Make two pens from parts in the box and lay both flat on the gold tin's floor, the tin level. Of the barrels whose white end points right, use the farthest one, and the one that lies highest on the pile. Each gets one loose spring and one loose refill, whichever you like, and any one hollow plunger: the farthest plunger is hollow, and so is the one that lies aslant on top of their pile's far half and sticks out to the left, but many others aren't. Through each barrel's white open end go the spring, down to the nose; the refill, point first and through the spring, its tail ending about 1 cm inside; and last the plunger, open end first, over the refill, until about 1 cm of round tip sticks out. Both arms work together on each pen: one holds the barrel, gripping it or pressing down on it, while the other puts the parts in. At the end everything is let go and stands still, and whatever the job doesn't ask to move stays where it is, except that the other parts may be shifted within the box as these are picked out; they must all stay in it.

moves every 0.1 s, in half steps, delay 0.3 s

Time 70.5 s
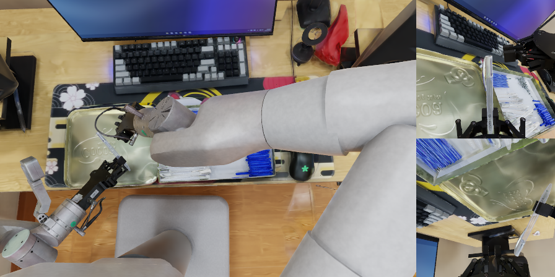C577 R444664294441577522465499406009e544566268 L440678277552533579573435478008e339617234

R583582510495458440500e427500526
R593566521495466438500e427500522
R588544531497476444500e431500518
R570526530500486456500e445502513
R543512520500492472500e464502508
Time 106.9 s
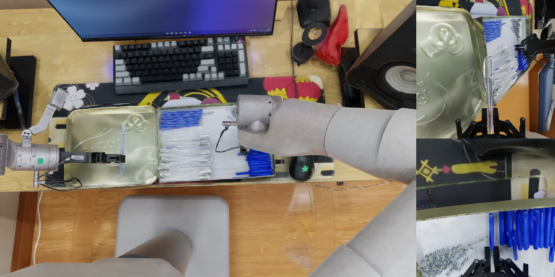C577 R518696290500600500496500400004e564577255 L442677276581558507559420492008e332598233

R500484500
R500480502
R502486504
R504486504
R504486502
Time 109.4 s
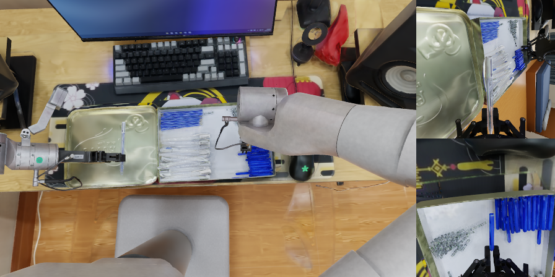C577 R518687290500600500497500400005e566572252 L442675277582557507558419493008e332599232

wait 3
R498500502e500500500
R488500507502502504500e498500502
R477498513502504508500e496502506
R465498518503506510500e493502510
R451498527507508514500e489504515
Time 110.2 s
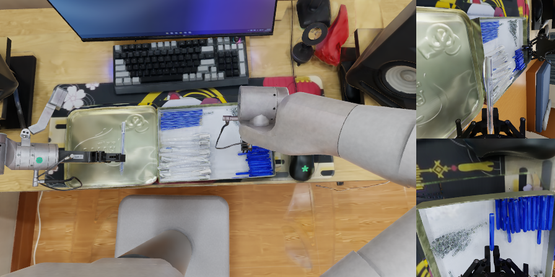C577 R517686291500600501496501400005e566571252 L442675276582557507558419493008e332599232

R442496531507510516500e485506517
R434494536507512518500e483506519
R424490542507516520500e479508523
R418488544507518522500e477510523
R414484549509520522500e477510525
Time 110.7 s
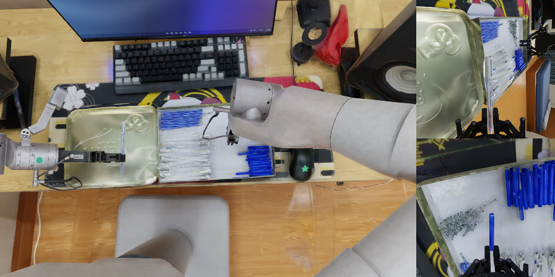C577 R505685297487599506486505401005e564572255 L442675276582557507558419493008e332599232

R413482551509524524500e475512525
R411478551507526524500e473514525
R413478553505530524500e471516528
R413476553503532524500e467516528
R417476551501534522500e467518526
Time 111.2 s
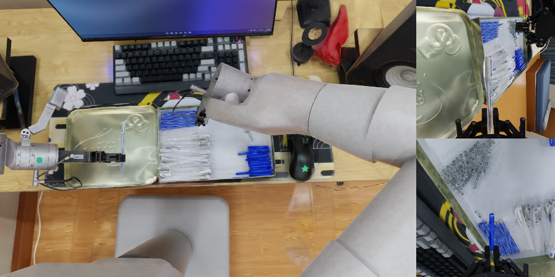C577 R484680310471594518464507407005e558575261 L442675276582557507558419493008e332599232

R420476546499536520500e467520526
R426478540497538520500e465520524
R434482534493538518500e465520522
R441486527489538515500e465522522
R445490521487538513500e465524520
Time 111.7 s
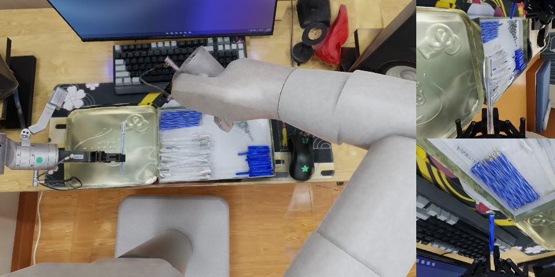C577 R465673323461587530435497424005e551579267 L442675276582557507558419493008e332599232

R449496511485538513500e465524520
R454500500481536511500e465522518
R457504490476534507500e465522516
R461504482476532505500e467522514
R463506474474528503500e469522512
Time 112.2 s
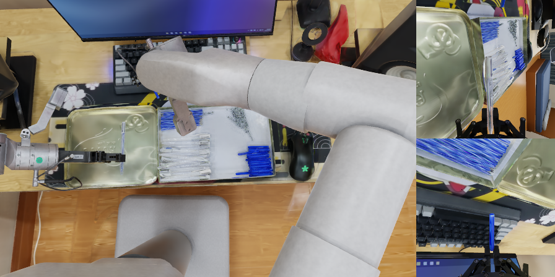C577 R453670327463587533414481453005e543583271 L442675276582557507558419493008e332599232

R466508470474524503500e470520510
R468506468476522501500e472520509
R472506463476518501500e476518507
R474504463476514501500e478516505
R480504467480512499500e482514505
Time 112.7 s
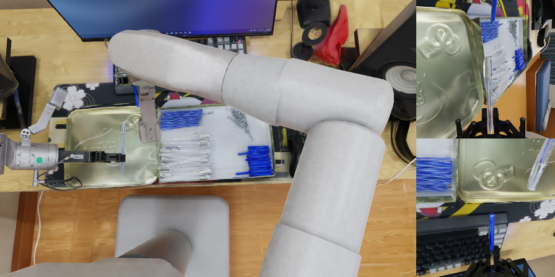C577 R447671322467592523406472479005e536587274 L442675276582557507558419493008e332599232

R481502473484508501500e484510503
R485502477488506501500e488508503
R491502486492504500500e492506502
R494500494e496504500
hold
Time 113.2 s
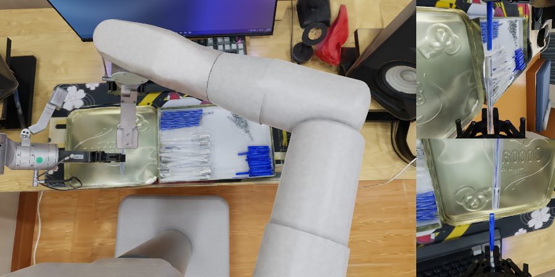C577 R442672314469595509405469495005e532590275 L442675276582557507558419493008e332599232

hold
R498502496
R498502496
hold
hold
hold
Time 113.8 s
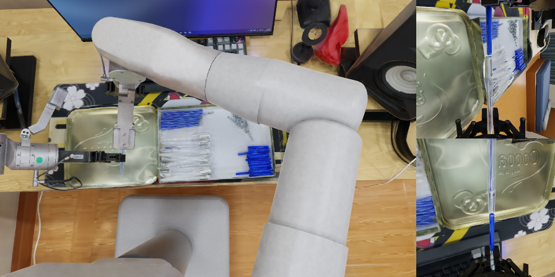C577 R441672313469595508405469496005e532591275 L442675276582557507558419493008e332599232

hold
R500500502
R502500504
R504502506
R502502504
hold
R502500498
hold
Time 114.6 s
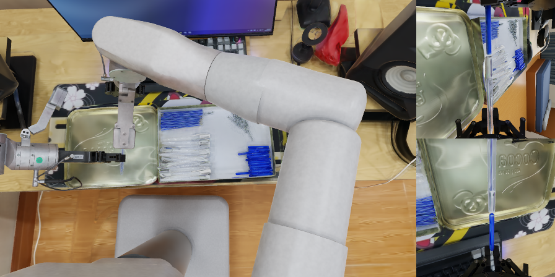C577 R441672314469595508405469497005e531591275 L442675276582557507558419493008e332599232

R502500496
hold
hold
R504502502
R504502502
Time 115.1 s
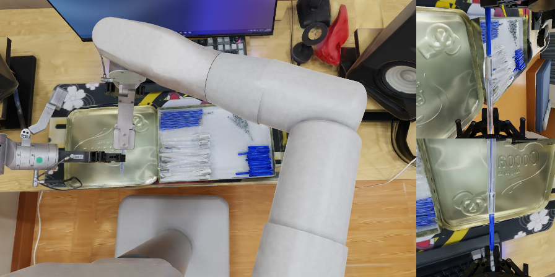C577 R441672313469595508405469496005e532591275 L442675276582557507558419493008e332599232

hold
hold
hold
hold
R498500500
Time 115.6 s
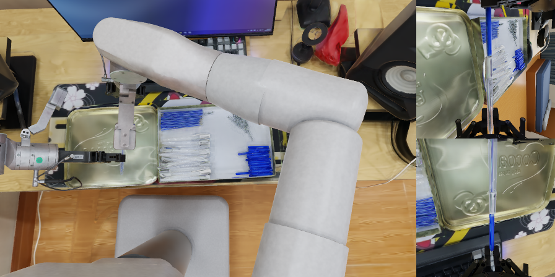C577 R442672313469595508405469497005e532591275 L442675276582557507558419493008e332599232

hold
R498500496
R498500494
R500500494
R502500496
R502500494
R502500496
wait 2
